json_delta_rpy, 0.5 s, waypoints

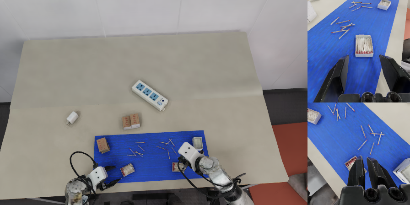R 277 -95 85, 38 51 -77, 80 -60 -1, 7. L 226 160 35, 40 -78 -48, -89 -46 1, 48. Camera 60 19 1020, 44 -1 -90, 0 -100 1

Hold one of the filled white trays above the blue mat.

{"right": {"position": {"x": -0.2, "y": -0.1, "z": 0.6}, "rotation": {"roll": -0.1, "pitch": 0.0, "yaw": -0.1}}, "left": {"position": {"x": 0.6, "y": -2.6, "z": 2.0}, "rotation": {"roll": 0.1, "pitch": -0.5, "yaw": -0.3}}}
